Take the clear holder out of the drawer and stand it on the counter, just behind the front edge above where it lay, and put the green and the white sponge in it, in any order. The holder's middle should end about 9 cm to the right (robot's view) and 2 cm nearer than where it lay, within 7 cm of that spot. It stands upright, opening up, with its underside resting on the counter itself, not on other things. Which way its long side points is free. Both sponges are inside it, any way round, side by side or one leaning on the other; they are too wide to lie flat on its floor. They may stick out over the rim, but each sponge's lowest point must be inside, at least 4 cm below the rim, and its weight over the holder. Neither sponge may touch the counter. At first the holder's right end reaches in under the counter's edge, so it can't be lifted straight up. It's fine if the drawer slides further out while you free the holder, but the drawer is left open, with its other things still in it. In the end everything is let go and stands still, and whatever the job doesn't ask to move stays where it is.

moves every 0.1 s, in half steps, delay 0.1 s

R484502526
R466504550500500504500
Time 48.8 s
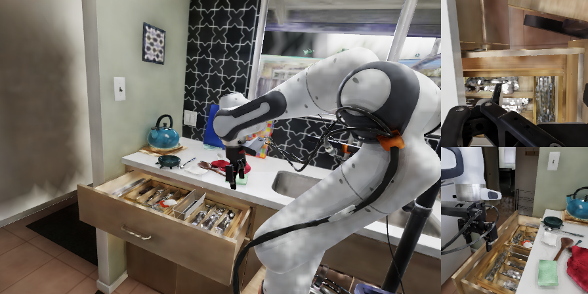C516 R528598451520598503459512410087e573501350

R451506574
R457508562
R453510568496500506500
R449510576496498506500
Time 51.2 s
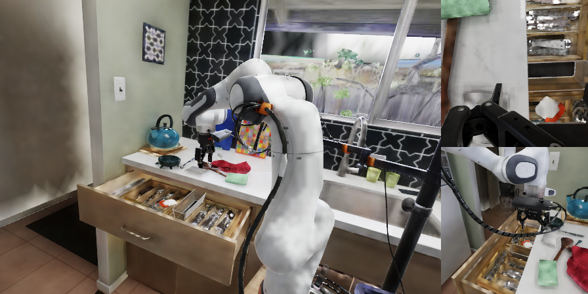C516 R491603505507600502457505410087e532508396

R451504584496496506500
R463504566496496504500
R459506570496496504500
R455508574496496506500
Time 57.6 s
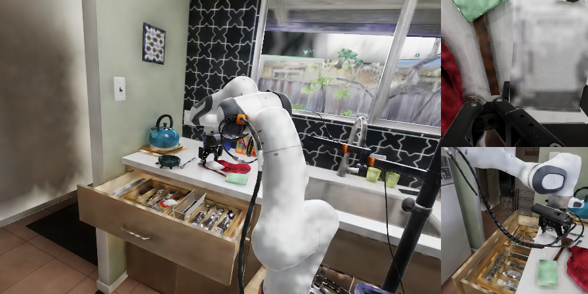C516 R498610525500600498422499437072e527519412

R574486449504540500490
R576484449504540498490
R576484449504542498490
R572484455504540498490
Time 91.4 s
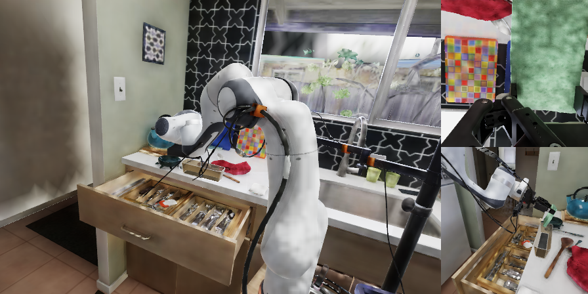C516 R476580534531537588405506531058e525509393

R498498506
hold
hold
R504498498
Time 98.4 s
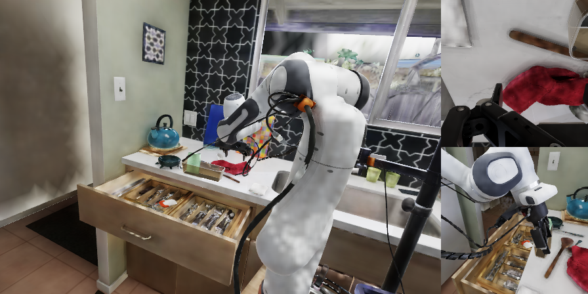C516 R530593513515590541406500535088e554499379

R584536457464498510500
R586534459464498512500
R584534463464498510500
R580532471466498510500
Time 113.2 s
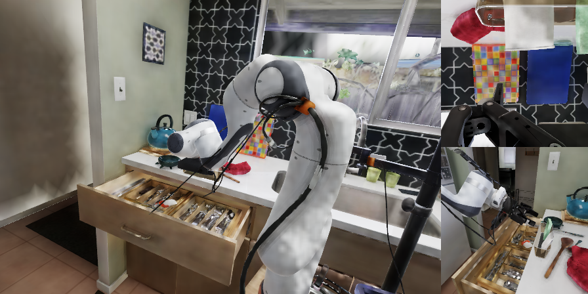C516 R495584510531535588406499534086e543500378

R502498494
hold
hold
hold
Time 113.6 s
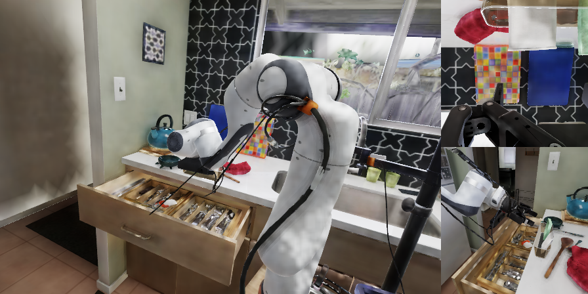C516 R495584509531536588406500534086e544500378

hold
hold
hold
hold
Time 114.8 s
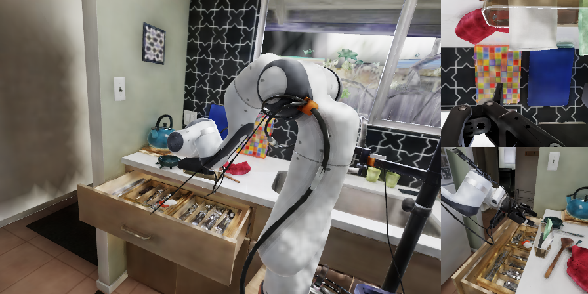C516 R495584509532536588406500534086e544500378

done
